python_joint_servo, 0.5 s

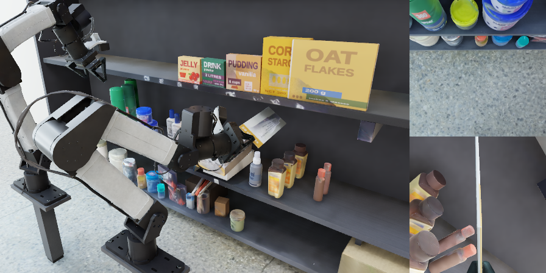R joints -10 55 17 31 7 -53, 331 -308 213, 95 -29 -11, -9 -59 80, 2. L joints 13 78 98 -84 7 11, 275 273 311, 46 -2 -89, 0 -100 2, 98. Camera -376 -685 565, 74 55 -40, 60 -80 0
right.servo_j([-0.168, 0.957, 0.304, 0.546, 0.130, -0.923])
right.gripper.move(0.002)
left.servo_j([0.221, 1.354, 1.718, -1.472, 0.121, 0.193])
left.gripper.move(0.098)

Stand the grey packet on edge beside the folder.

right.servo_j([0.277, 0.937, 0.360, 0.278, 0.579, -0.639])
right.gripper.move(0.000)
